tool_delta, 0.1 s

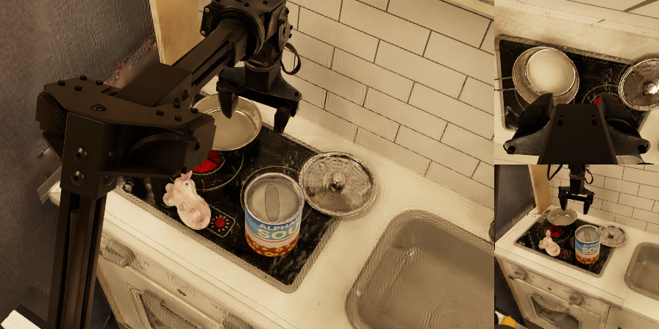R 10 558 465, -4 100 2, 92 4 -38, 55. Camera 640, 0 82 57, 100 0 0

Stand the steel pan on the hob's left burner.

R499501498499499500501
